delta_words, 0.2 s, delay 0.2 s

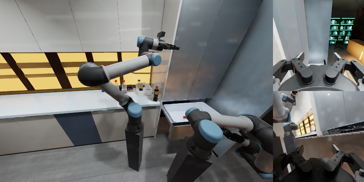R 850 741 525, -82 -18 55, 52 19 83, 85. L 305 15 713, 98 16 9, 9 1 -100, 85. Camera 666, 0 49 87, 100 0 0

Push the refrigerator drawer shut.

R left 19 down 35 near 12 tipaway 1 ccw 7 close 1 L right 0 tipaway 0 close 1
